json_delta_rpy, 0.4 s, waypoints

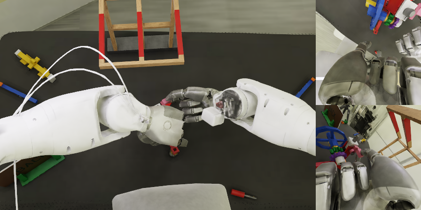R 477 15 165, -3 100 -7, 3 7 100, 9, tips -44 -83 192, -42 -97 193, -28 -73 100, -8 -77 94, 10 -85 84. L 356 11 191, 12 -10 -99, 9 -99 11, 33, tips -51 72 195, -49 113 193, -28 77 99, -7 79 94, 11 85 83. Camera 170 35 1015, 32 1 -95, 2 -100 0

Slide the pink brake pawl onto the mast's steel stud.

{"right": {"position": {"x": 0.1, "y": 0.2, "z": -4.0}, "rotation": {"roll": 0.0, "pitch": 0.1, "yaw": 0.1}, "grip": 0.00, "thumb": {"thumb_x": 0.0, "thumb_y": 0.1, "thumb_z": 0.1}, "index": {"index_x": -0.2, "index_y": -0.5, "index_z": 0.3}, "middle": {"middle_x": -0.1, "middle_y": -0.1, "middle_z": -0.1}}, "left": {"position": {"x": -0.1, "y": 0.0, "z": 0.8}, "rotation": {"roll": -0.1, "pitch": 0.2, "yaw": 0.1}, "grip": 0.38, "thumb": {"thumb_x": 0.4, "thumb_y": 0.8, "thumb_z": -0.2}, "index": {"index_x": 0.3, "index_y": -0.7, "index_z": -0.2}, "middle": {"middle_x": 0.0, "middle_y": 0.0, "middle_z": 0.1}, "ring": {"ring_x": 0.0, "ring_y": 0.1, "ring_z": -0.1}}}
